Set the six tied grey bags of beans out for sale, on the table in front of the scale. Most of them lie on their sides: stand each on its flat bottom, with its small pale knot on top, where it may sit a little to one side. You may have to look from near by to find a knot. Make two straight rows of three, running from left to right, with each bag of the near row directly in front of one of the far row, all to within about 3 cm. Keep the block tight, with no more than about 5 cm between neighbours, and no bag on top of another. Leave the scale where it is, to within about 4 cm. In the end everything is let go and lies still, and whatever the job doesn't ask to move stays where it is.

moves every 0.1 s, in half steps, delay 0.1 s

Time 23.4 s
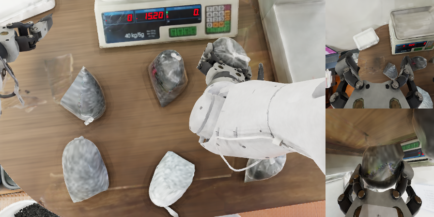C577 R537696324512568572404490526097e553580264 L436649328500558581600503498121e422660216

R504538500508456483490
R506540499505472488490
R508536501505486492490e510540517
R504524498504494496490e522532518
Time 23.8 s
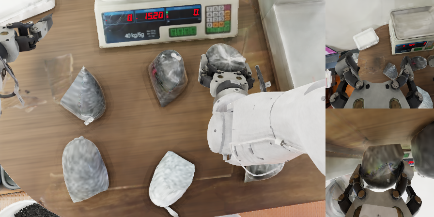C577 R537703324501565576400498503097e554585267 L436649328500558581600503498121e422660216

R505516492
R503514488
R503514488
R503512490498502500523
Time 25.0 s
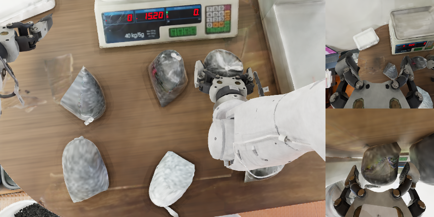C577 R537705322500564577400498502119e558589269 L436649328500558581600503498121e421660216

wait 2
R502482500499510510500 L506504497499512506500
R502464500498518520500 L511510493499524514500
R498458504497526532500 L513516489498536520500
R498466504496530538500 L515518487496542524500e440468480
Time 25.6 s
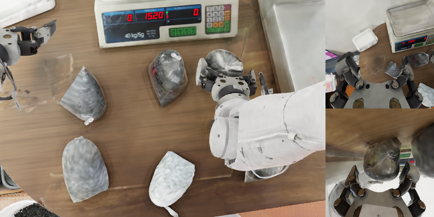C577 R538702322501565576401489512119e561587269 L438650327507559580598510485121e419659215

R498476502496532540500 L513520487495544526500e433458481
R498480500496534540500 L511520487495544528500
R500482500496534542500e566506504 L517520486495544528500
R500482500498532542500e570508503 L517520486495542528500
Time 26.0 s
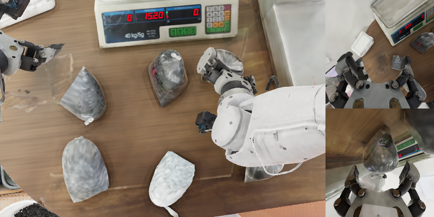C577 R539697322500568573416460537119e574585270 L443654323522565573583527451121e408652212

R502484498496532542500 L517520486495542530500e459454506
R500486496494532540500 L517518486495540532500e459448512
R502482498496532540500 L514518485493538535500
R502480496496532542500 L517518486493538535500
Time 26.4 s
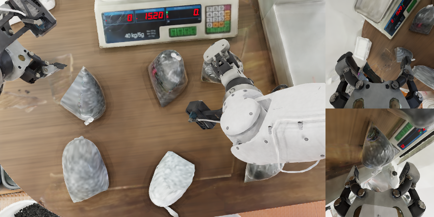C577 R540694322497569572441441555119e586587270 L447658320527573563557541428121e402644214

R506478497494532542500 L515518485492536537500
R506476497494532542500 L515518485492534539500e481448528
R508470499496530542500 L517518486494532542500e481442530
R508468497496530542500e575518477 L512518483494532544500
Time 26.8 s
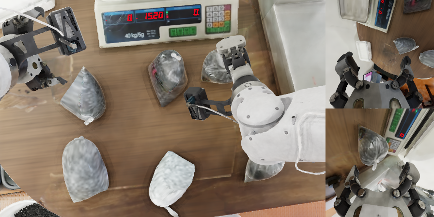C577 R542691321494571570470431566119e597589268 L450662317521582554529547417121e401638219

R512462499496532542500e577520471 L516518483494530544500
R512460497496532542500 L520516484494530544500
R515458495496530542500 L522518482494530544500e504454539
R515454495496530544500 L520520482494530544500e502446538
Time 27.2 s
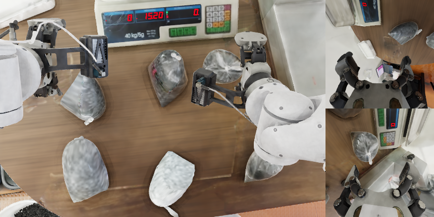C577 R544685320489571570506430572119e611592262 L453666313505588547496547412121e401631226

R518446500498530544500 L512520483494528546500
R520444500498530542500 L514520483494528546500
R522442498498530542500 L516520483493528548500e517412550
R520440498498530544500 L512520483495528548500e527408551
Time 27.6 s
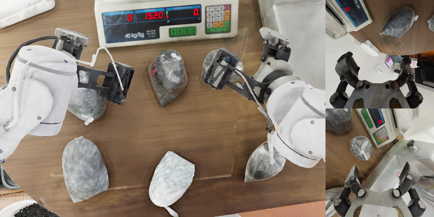C577 R549675318483569571546442568119e626596251 L456672309483589543462534414121e404618235

R522438500498530544500 L510522485494530546500
R524438500498530542500e550534441 L507524487492530545500
R524440500498530542500e542534444 L507530487490530545500e554440545
R522446496498530542500 L503530488490532545500
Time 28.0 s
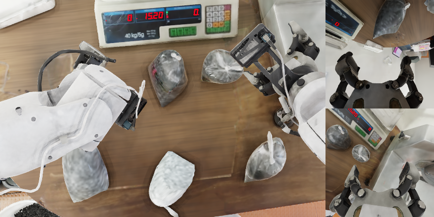C577 R553665318479565573571459558119e635601241 L458676306467584543440517422121e411606244

R520448498498532542500 L501534490488530539500
R518452498496532542500 L501538492487528535500
R516458500496528536500 L496538496491520525500e564452528
R516464500499526532500 L492536499496514520500
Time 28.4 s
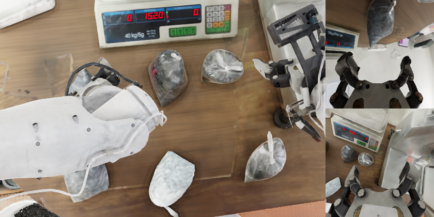C577 R557656317477561575590485540119e640605233 L459684304456578544424493436121e422597251

R510472501500520524500 L492524499497506510500
R508480501498514518500 L498512498
R502488500501508510500 Le518474504
R502492502 Le518474504
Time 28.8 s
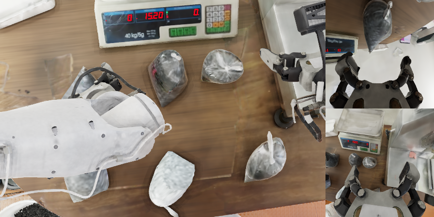C577 R559651317478559578596501527119e642606229 L459689303454577544422488439121e427595253

L497494506
L498498502
hold
hold
